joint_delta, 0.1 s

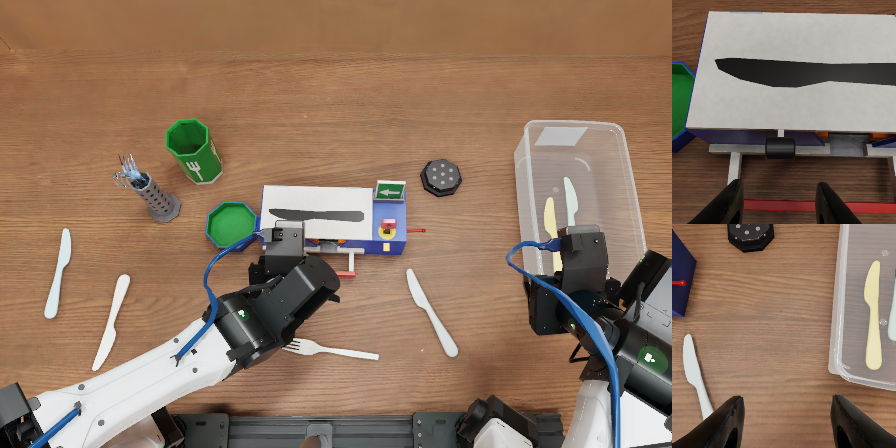R joints -34 51 56 -66 -22 -34, 209 -316 212, 57 6 -82, 9 -100 -1, 43. L joints -52 79 45 -21 -33 -40, 273 46 117, 71 -4 -71, -4 -100 1, 35. Camera 53 -32 861, 35 1 -94, -1 -100 -1

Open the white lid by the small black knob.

R500500500500500500501 L507509497514506507501
